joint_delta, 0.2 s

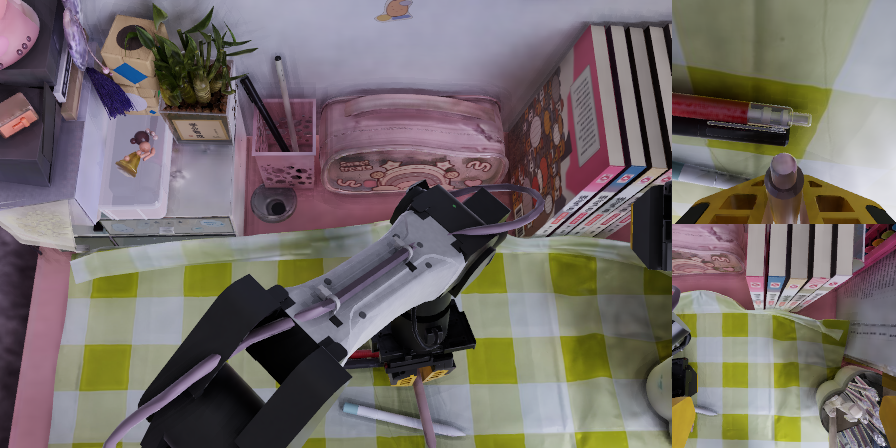R joints -12 78 97 -84 -7 -11, 274 -270 305, 44 3 -90, 1 -100 -3, 94. L joints -46 126 93 -71 16 -54, 216 -58 29, -35 -2 -94, 17 -98 -4, 10. Camera 61 31 813, 39 -1 -92, -2 -100 0

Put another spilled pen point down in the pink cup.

L503456557436481493490
